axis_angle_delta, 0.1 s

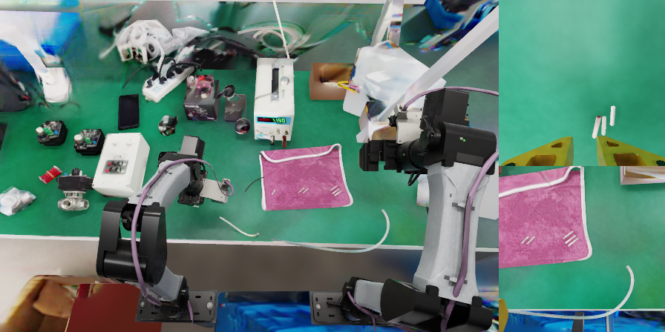R 277 -275 308, 46 0 -89, -1 -100 -1, 94. L 300 197 58, 16 0 -99, -98 11 -16, 14. Camera -86 35 887, 51 1 -86, 1 -100 0

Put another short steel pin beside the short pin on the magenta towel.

right position: 0.0 0.0 0.0; gripper: 9.4
left position: -0.2 -0.1 -0.2; rotation: -0.16 0.98 -0.10 1.0; gripper: 1.5
